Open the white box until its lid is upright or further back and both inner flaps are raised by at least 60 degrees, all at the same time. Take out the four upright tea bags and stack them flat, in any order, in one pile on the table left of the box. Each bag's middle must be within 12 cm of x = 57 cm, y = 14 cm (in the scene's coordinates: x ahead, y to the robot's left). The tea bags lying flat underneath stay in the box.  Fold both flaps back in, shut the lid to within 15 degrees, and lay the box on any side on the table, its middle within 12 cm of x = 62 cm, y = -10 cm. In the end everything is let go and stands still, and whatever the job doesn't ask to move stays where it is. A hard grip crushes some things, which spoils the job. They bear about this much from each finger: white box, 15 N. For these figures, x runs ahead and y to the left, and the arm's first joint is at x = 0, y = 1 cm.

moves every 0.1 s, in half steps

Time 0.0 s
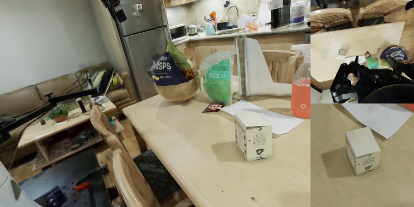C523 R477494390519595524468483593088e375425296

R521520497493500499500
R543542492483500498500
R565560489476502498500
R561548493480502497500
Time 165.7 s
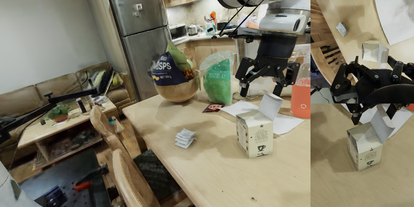C523 R558565368469595500595531503088e471462335

R488494491
R488494491
R489494492
R491494492
R491494492
R491494492
R491494492
R491494492
R485496490
R481504487
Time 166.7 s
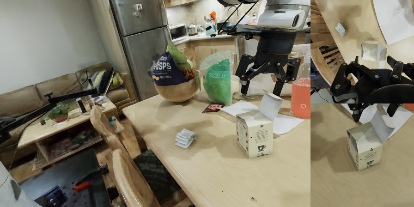C523 R559563368472596500596528503088e469460335

R481510487
R484516488
R487518489
R487518489
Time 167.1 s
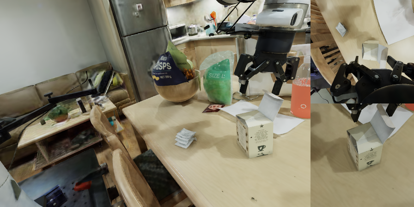C523 R558562368472596500596528503088e469458335

R488518491
R487516489
R487516489
R488516491
R478514489
R469512490
R457508490
R452508488497502504500
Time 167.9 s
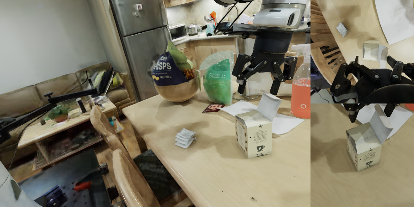C523 R556562368472596500596528503088e467456335

R447508488
R446512487496502505500
R445516488
R445520488497502502500
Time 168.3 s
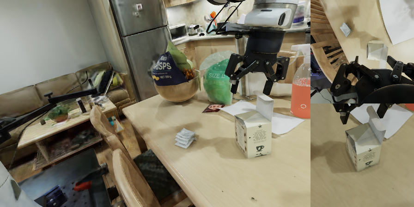C523 R552561368472596500596528503088e464452335

R447528488496502497500
R447534488496504493500
R449542487496502489500
R449548487497502486500
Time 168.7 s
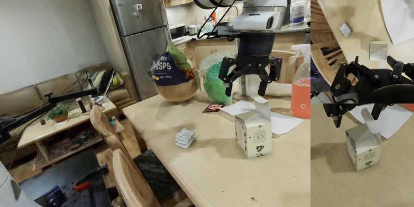C523 R548562368478598502598522503088e459446334

R449554487494502490500
R453550485493502492500
R460540486494502497500
R464532486495502498500
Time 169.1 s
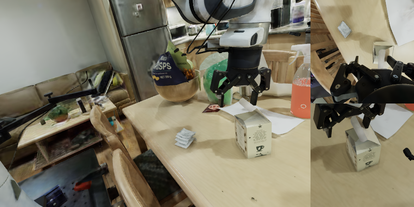C523 R543568368482598501598518503088e456443335

R471530484
R474530487
R478530489
R481530490
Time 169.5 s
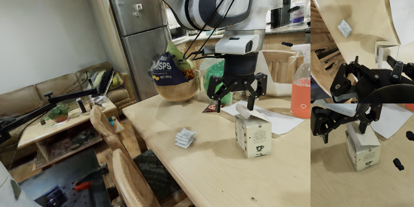C523 R540571367483599501598517503088e456443335

R484524493
R485524494
R488526495
R488530495
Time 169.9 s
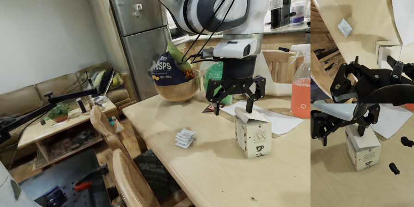C523 R539573366483599501599517503088e455443335

R486532496
R489530497
R492526498
R495522498
